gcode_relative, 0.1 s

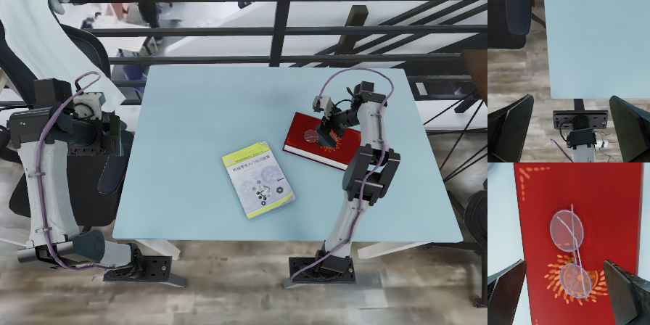R 460 -330 108, 25 58 -78, 92 -40 0, 87. L 269 341 300, 45 -2 -89, -1 -100 1, 87. Camera -97 -36 957, 46 0 -89, 1 -100 1

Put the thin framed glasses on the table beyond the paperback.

T1 G91 G1 X0.0 Y0.0 Z0.0 A-0.1 B-0.2 C0.1 S87.0
